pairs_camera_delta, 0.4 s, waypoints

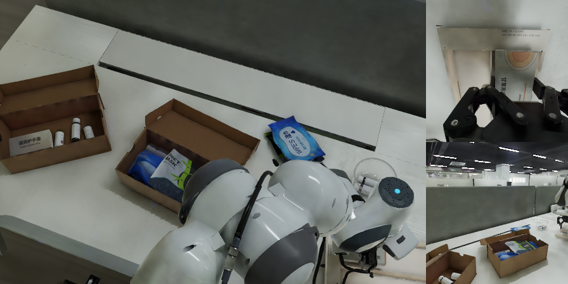R 383 274 1229, 7 52 85, 16 -85 51, 63. Camera 1253, 0 -50 -86

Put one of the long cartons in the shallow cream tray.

position x=+11 y=+2 z=+16 rotation rx=+0.4 ry=+0.7 rz=-0.6 grip=-39
